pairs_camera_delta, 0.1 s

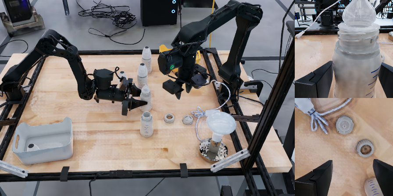R 135 -18 1018, 1 73 68, -73 47 -50, 46. L -8 3 1112, 99 13 2, -7 67 -74, 46. Camera 813, 1 -74 -68

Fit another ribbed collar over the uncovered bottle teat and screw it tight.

R: position x=+14 y=+28 z=+16 rotation rx=+0.2 ry=-20.2 rz=-18.6 grip=+3 | L: position x=+0 y=+0 z=+0 grip=-46
